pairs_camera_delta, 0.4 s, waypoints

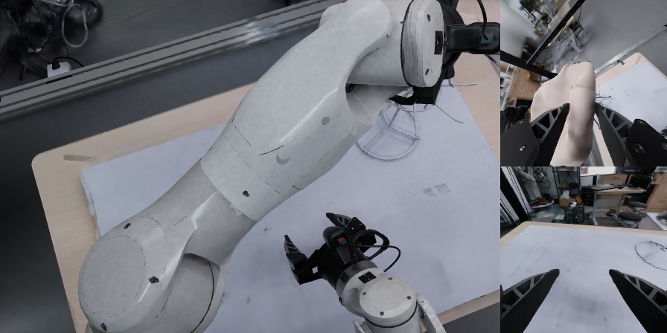R 104 114 1083, -40 -43 81, 87 -45 19, 82. L 243 -164 767, 52 -19 83, 1 98 22, 39. Camera 1154, 0 -38 -93

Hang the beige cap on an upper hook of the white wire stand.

L: position x=+4 y=+3 z=+29 rotation rx=+0.3 ry=-0.9 rz=-0.1 grip=-39
